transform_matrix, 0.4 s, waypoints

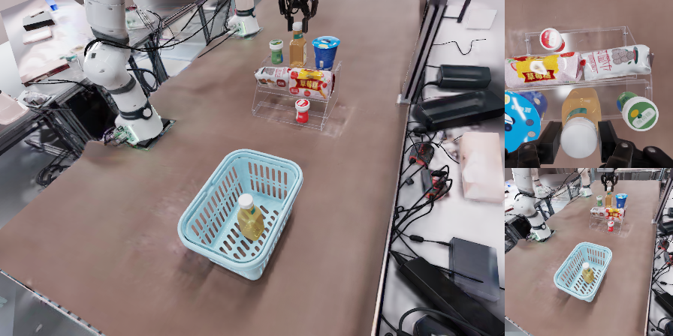R 544 413 304, -1 0 -100, -100 10 0, 38. Camera 879 -606 743, -36 57 -74, 90 41 -12
matrix: -0.100 -0.995 -0.005 0.544 -0.995 0.100 -0.004 0.413 0.004 0.005 -1.000 0.304; gripper: 0.038

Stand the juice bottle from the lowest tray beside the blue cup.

matrix: -0.100 -0.995 -0.004 0.544 -0.995 0.100 -0.003 0.413 0.003 0.004 -1.000 0.302; gripper: 0.007
